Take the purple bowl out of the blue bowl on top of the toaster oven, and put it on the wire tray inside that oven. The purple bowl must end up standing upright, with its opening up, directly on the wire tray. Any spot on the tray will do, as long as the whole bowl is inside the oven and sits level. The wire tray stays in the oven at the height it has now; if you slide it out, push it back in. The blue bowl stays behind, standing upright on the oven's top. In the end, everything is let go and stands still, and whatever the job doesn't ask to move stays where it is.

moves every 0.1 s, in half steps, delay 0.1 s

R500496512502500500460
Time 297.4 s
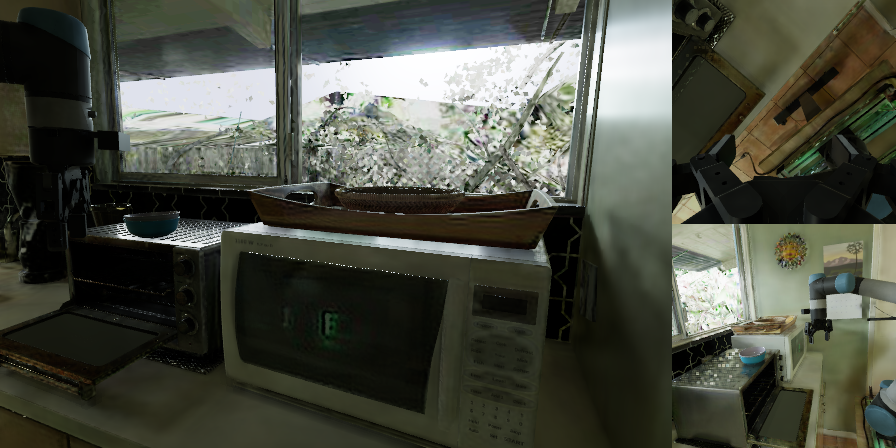C510 R407530387497600499533501405085

R499494526502500500460
R498486559506498501460
R497482583508498501460
R495474616512496502468
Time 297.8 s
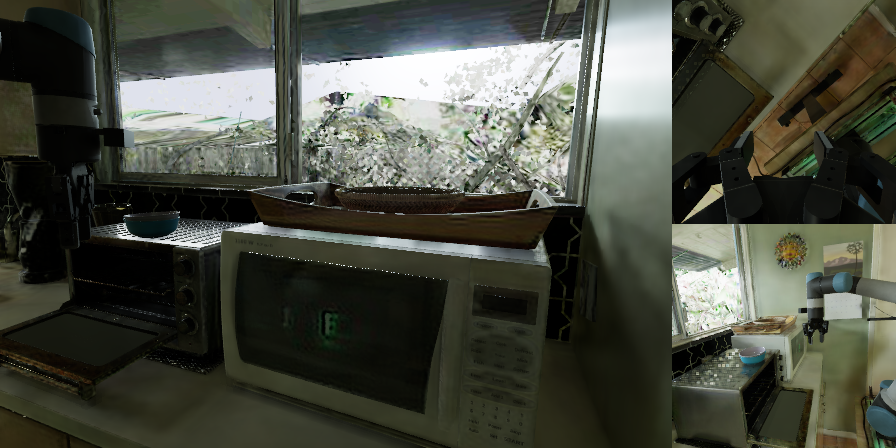C510 R407528393497600502533503406049

R495472632512496502479
R495470642512496502493
R495470644512496502500
R495470644514496502500
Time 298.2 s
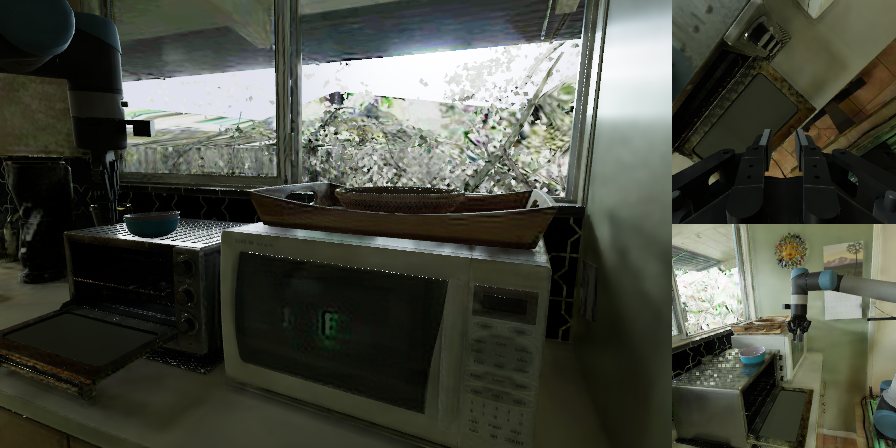C510 R407522416496599510535510407022

R495470644514496502500
R495474626512498500500
R495478612510498501500
R496486577506498501500
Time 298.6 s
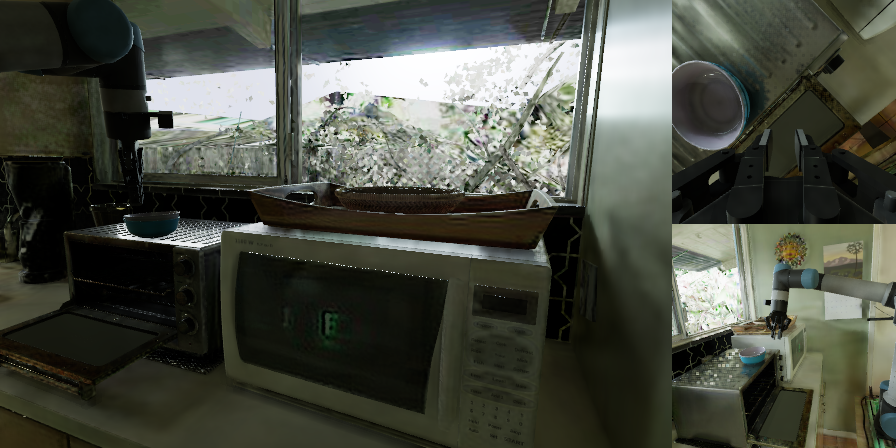C510 R406517440495598518537519409022

R497490555504498501500
R497498525
R497502510
R496504501
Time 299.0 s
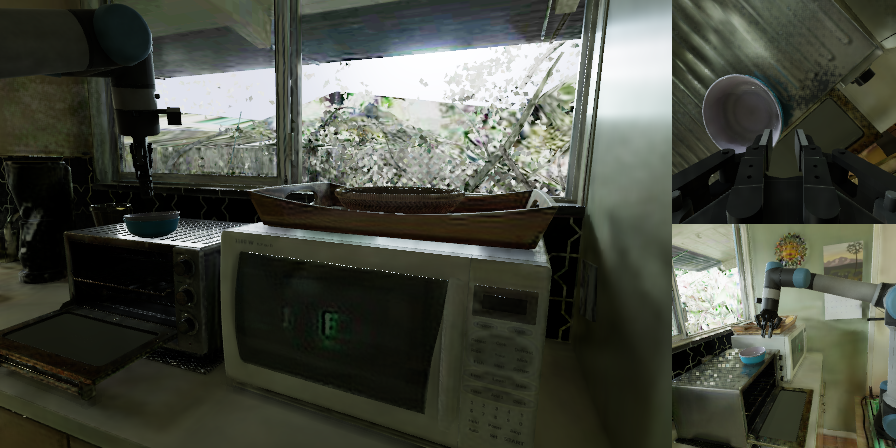C510 R406514449495598521537521410022

R498504500
R498504500
R498504500
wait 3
R499512506
R499522510498500498500
R500536516496500499500
R500544516494498497500
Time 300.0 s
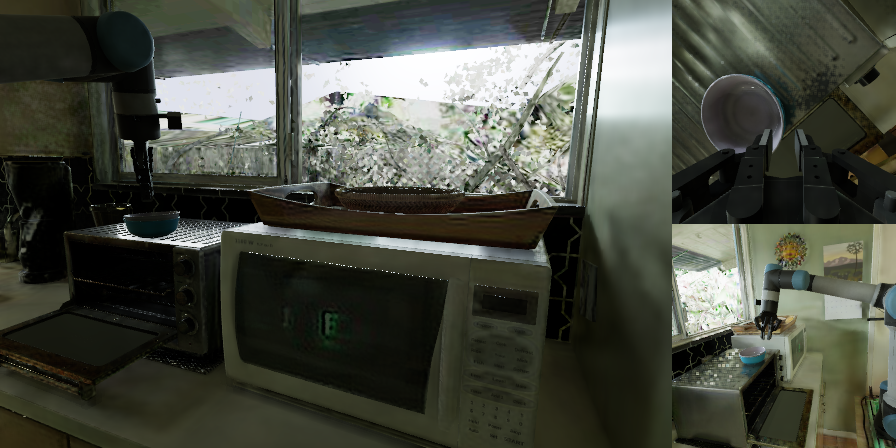C510 R406517450495598520537521410022

R500546514
R499540510
R499532506
R499526504
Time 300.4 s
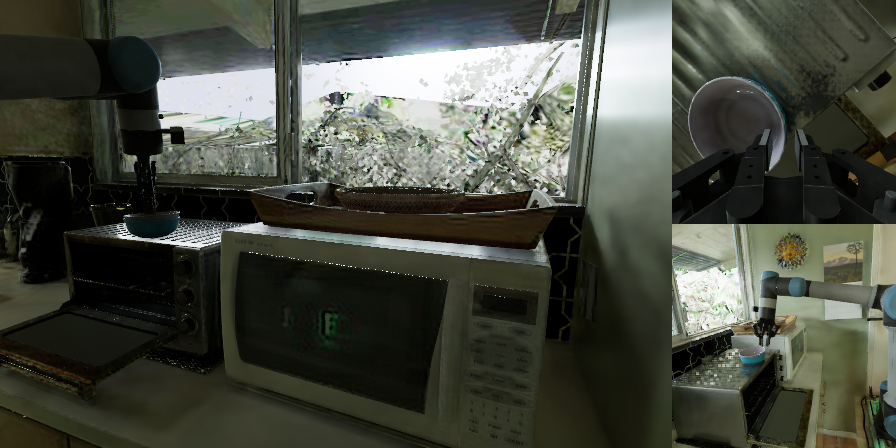C510 R406524453496598518538518410022

R500516502
R502506502
R502500500500500500478
R502500500500500500478
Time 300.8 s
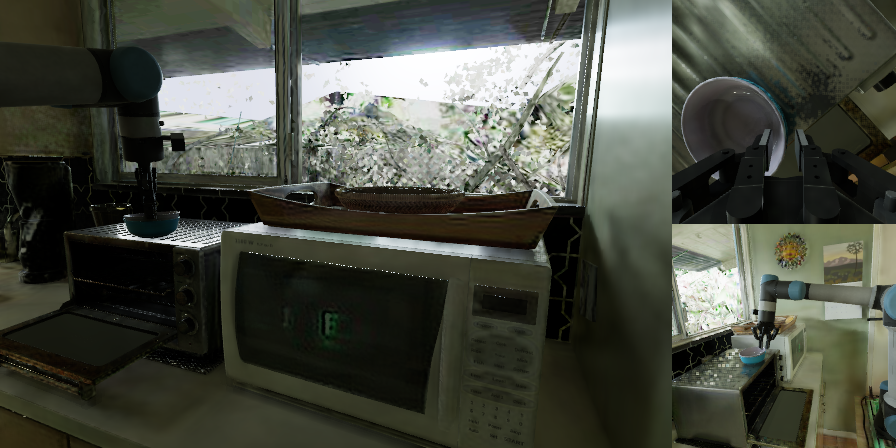C510 R405527453496598518538518409021

R502498500500500500479
R502498500500502500494
hold
hold
